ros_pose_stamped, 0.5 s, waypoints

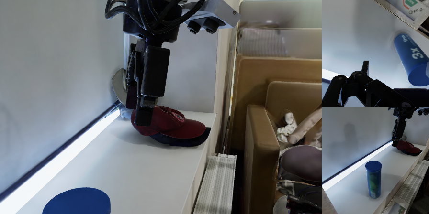R 478 170 287, 13 14 -98, -57 82 4, 85. Camera 313 509 420, 33 -89 -30, -94 -35 0
pose: {position: {x: 0.4782, y: 0.1702, z: 0.2871}, orientation: {x: -0.297, y: 0.950, z: 0.048, w: 0.083}}
gripper: {position: 0.0846}

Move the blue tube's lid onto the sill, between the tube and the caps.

pose: {position: {x: 0.4924, y: 0.2958, z: 0.2777}, orientation: {x: -0.384, y: 0.923, z: 0.003, w: 0.003}}
gripper: {position: 0.0841}
